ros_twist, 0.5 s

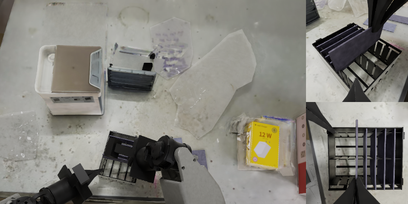R 450 24 94, 14 34 -93, 94 -33 2, 2. L 438 114 62, 43 -80 -43, -88 -47 -1, 0. Camera 314 79 840, 37 -17 -91, -12 -98 13

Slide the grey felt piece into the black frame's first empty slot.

right_twist: {linear: {x: -0.001, y: -0.002, z: -0.016}, angular: {x: 0.00, y: 0.00, z: 0.00}}
right_gripper: {position: 0.000}
left_twist: {linear: {x: 0.000, y: 0.000, z: 0.000}, angular: {x: 0.00, y: 0.00, z: 0.00}}
left_gripper: {position: 0.000}
